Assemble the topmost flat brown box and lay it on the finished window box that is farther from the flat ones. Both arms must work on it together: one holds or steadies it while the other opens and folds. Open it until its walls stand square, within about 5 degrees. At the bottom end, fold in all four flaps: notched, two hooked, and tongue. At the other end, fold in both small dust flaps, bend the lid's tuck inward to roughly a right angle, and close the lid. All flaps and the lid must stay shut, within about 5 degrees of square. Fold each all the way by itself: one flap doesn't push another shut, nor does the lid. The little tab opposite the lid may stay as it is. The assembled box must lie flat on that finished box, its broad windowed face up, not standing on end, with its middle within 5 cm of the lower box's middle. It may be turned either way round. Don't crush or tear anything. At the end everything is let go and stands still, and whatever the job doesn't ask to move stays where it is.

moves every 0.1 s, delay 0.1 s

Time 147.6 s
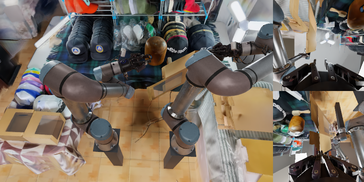C558 R601696438405527516483500401003 L518696431595492530470503595036

R501500496500511502497
R501500497500509502497
R501500498500506501497
R501500498500504501497
hold
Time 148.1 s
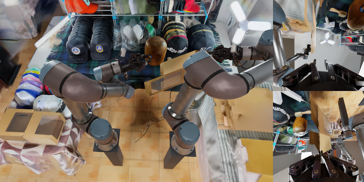C558 R601696437407525526473499404003 L518696431595492530470503595036

hold
hold
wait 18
R500500501 L504503497
L507506494
R499500501500500501497 L515513488
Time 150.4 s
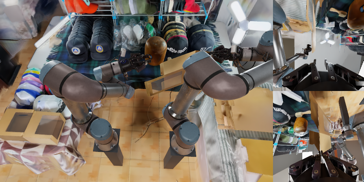C558 R601696437407525528471499404003 L519696431595492530470503595036

R499500501500500502497 L521520483
L528524479
R500500501500500503497 L532527477
L535524481
L536520485
